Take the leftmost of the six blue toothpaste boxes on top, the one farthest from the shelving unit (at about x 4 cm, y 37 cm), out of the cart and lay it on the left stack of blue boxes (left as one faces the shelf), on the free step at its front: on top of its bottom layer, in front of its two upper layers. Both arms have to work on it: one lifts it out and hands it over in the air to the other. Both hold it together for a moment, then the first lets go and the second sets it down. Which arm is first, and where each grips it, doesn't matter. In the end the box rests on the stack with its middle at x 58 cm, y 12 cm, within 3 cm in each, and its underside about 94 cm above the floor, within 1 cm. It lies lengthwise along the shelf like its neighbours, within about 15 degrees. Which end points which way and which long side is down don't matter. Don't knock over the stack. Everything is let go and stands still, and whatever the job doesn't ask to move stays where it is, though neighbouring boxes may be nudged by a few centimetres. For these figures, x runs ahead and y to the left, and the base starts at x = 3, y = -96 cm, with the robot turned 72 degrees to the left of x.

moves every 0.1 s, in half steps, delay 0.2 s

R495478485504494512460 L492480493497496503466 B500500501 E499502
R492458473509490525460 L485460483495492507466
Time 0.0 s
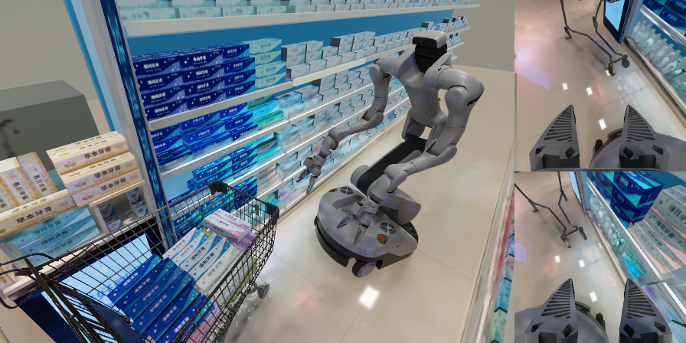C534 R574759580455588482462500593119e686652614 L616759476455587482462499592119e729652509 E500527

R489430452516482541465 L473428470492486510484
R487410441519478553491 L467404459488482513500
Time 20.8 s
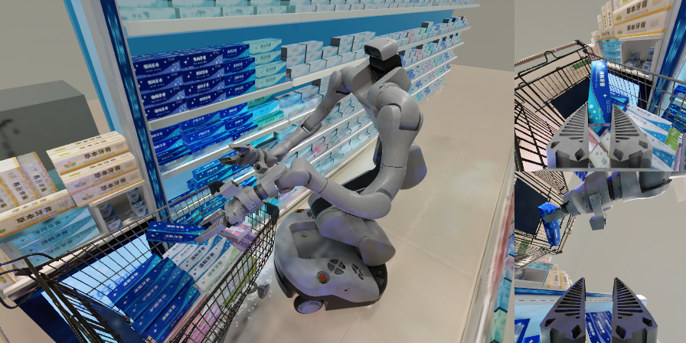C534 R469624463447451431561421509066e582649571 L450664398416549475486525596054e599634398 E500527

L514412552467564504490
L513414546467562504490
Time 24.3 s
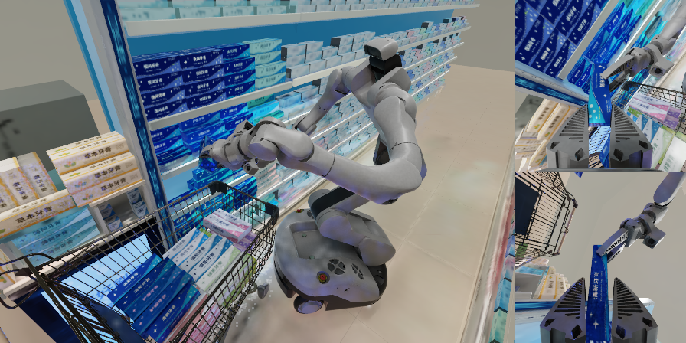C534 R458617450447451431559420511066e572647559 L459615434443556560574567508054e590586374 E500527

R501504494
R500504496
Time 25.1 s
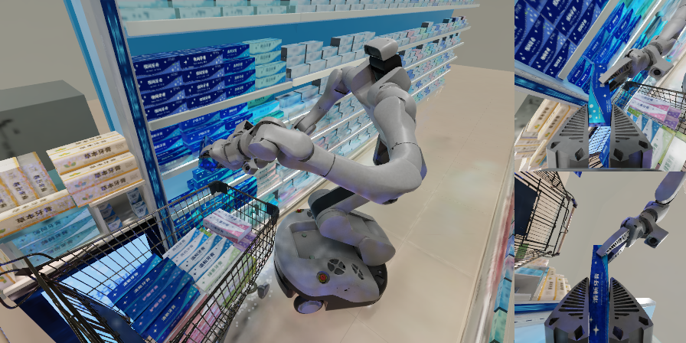C534 R457617449447451431558420511043e571646558 L459615434443556560574567508053e590586374 E500527

R502500500500500500487
R502500500500500500487
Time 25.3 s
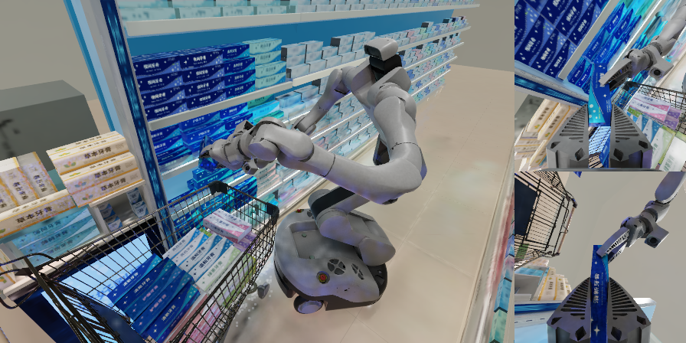C534 R457617449447451431558420512037e571646558 L459615434443556560574567508053e590586374 E500527

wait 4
L500500500500500500536
L500500500500500500536
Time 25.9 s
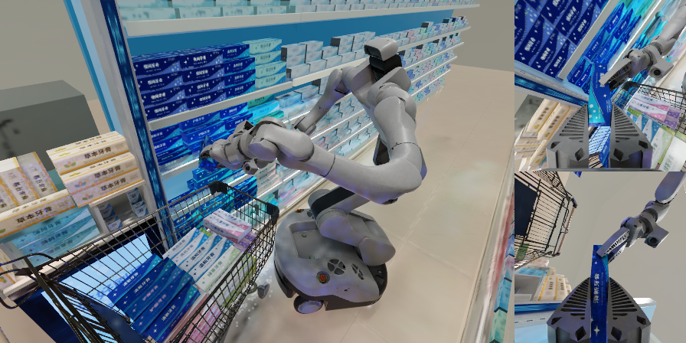C534 R457617449446452431558419512037e572646558 L459615434443556560574567508053e590586374 E500527

L500500500500500500526
L500500500500500500505
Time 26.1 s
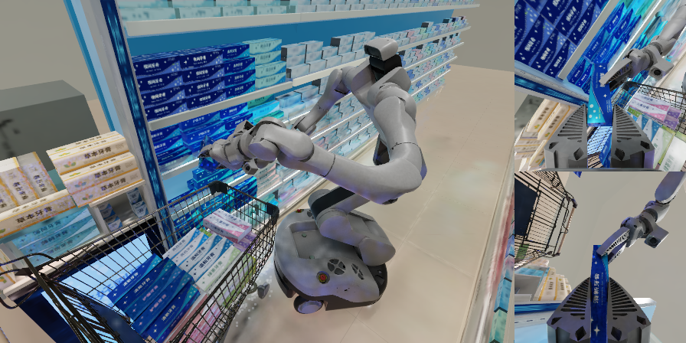C534 R457617449446452431558419512037e572646558 L459615434443556560574567508073e590586374 E500527

hold
hold
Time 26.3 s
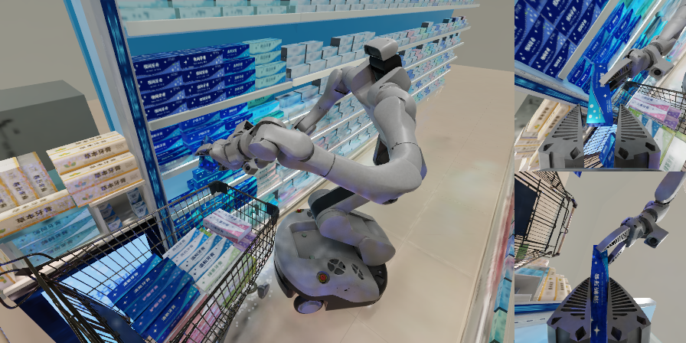C534 R457617449446452431558419512037e572646558 L459615434443556560574567508087e590586374 E500527

hold
L507492491
L516484484
L530476471
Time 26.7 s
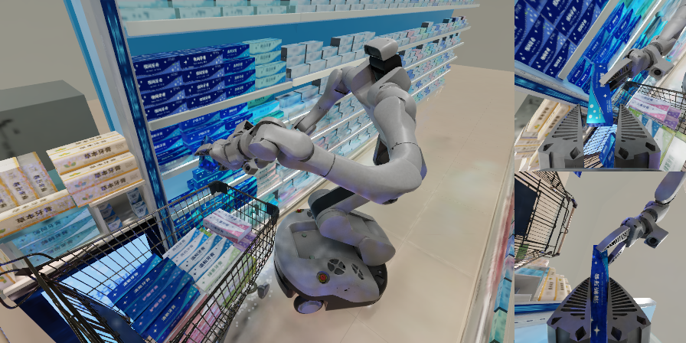C534 R457617449446452431558419512037e572646558 L459615433443556560574567508088e590586374 E500527

L538472464e536462488
R491506511497508490490 L538474464e535462490
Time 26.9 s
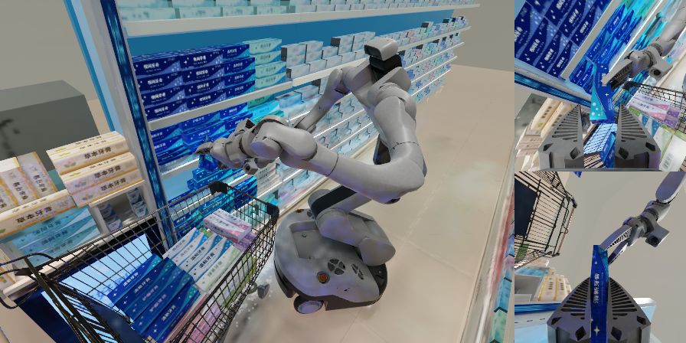C534 R457617449446452431558419512037e572646558 L461611430442555560574567509088e593583373 E500527

R482512520496518479490 L533474464
R469518539492530467490 L525482475
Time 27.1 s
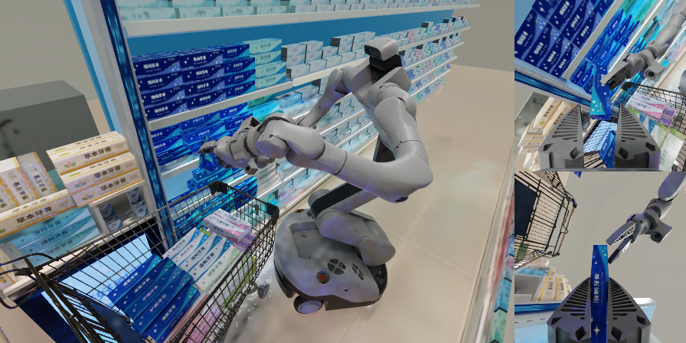C534 R457618449445453431557418511037e573647559 L465608427442555560574567509088e596580372 E500527

R464524550489538456490 L520492482
R463528556488544450490 L511496489
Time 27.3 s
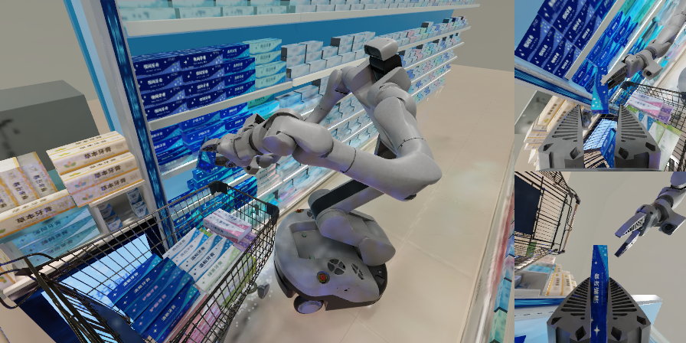C534 R455619451437457436551414507037e577648558 L467606425442555560574567509088e598578372 E500527

R463526556488546450490 L507502495
R463524556486546450490 L504502500
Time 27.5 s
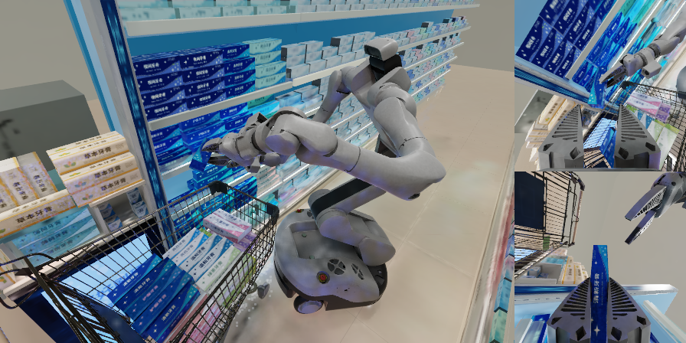C534 R451622456422466447537407504037e583650556 L468605423442556560574567509088e599577372 E500527

R466526550486544450490 L504502500
R455526555484544450490 L504502500
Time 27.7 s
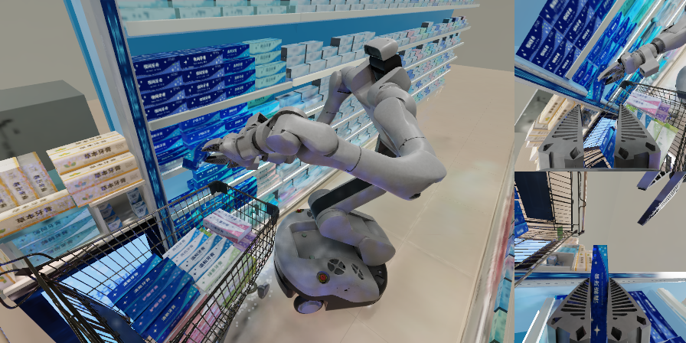C534 R446625462410480462521402502037e588651550 L468605423442556560574567509088e599577372 E500527

R445522560484542452490 L504502500
R424518565483534460490
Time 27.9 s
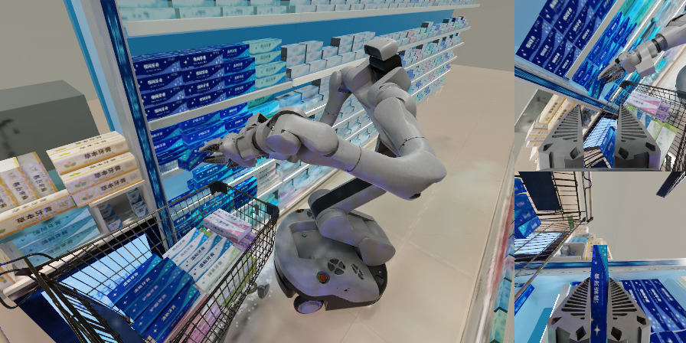C534 R442630468403496478503400503037e588650540 L468605423442556560574567509088e599577372 E500527

R409514570481528470490
R419510557484518480490
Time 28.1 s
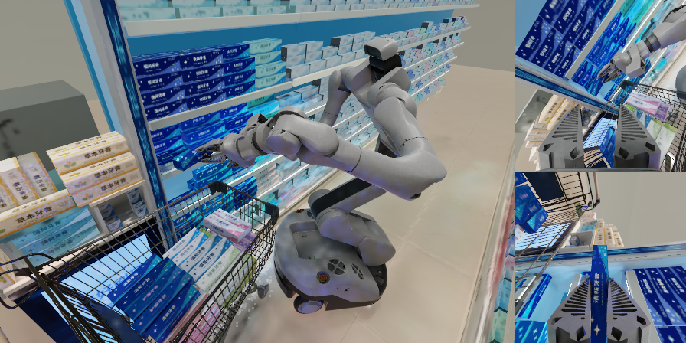C534 R436633475401512491488401509037e584646531 L468605423443556560574567508088e599577372 E500527

R433508540488512484490e435466490
R450508530491508489490e445476504
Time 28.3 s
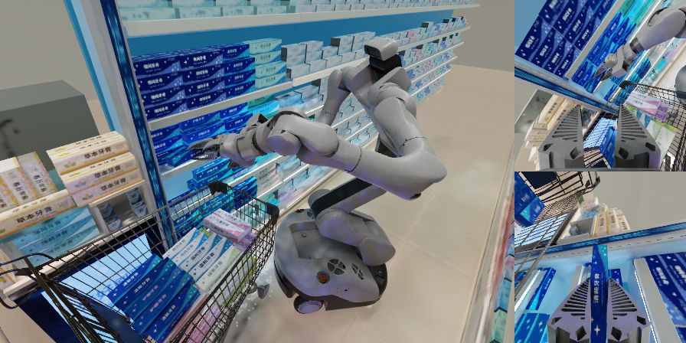C534 R427635482402521499479403516037e578641526 L469605423443556560574567508088e599577372 E500527

R460498530495506495490
R478500516
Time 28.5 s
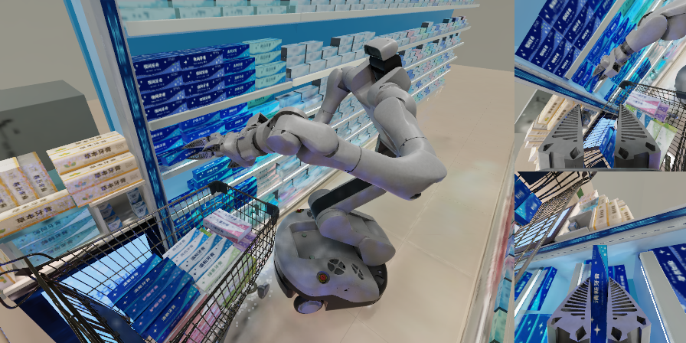C534 R421637486403526501475405521037e572638524 L469605423443556560574567508088e599577372 E500527

R491498507
hold
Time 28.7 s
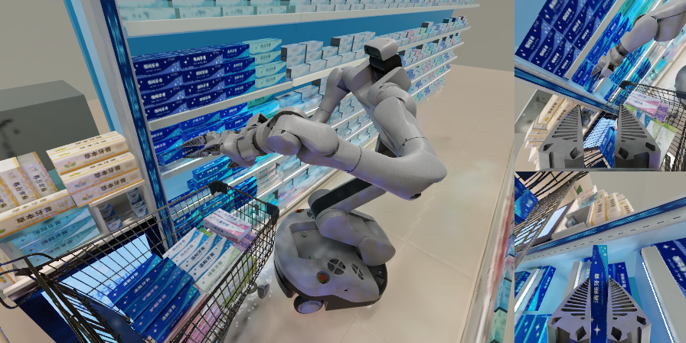C534 R418637488404527503474406522037e569637525 L469605423443556560574567508088e599577372 E500527

hold
R490500503500502498490
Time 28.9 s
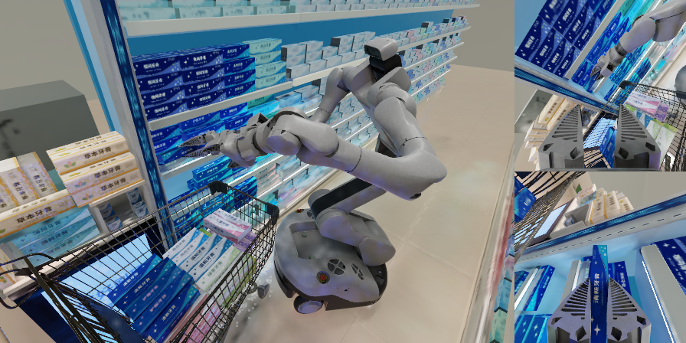C534 R418637488404527503474406522037e569636525 L469605423443556560574567508088e600577372 E500527

R481502508500506498490
R468502516498510498490
R457500521498512498490e460464483
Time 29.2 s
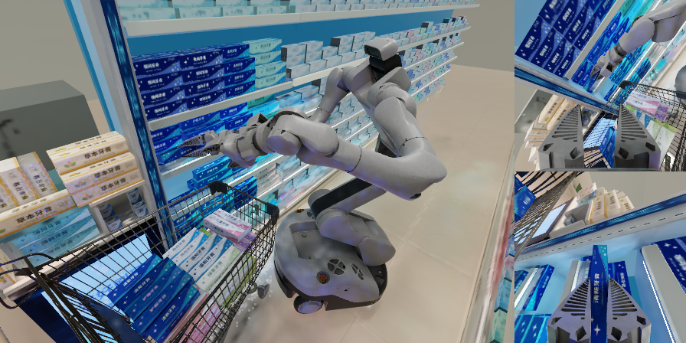C534 R417637489404527504474406522037e568636524 L469605423443556560574567508088e600577372 E500527

R455498525500510498490e457464489
R455492527502508500490
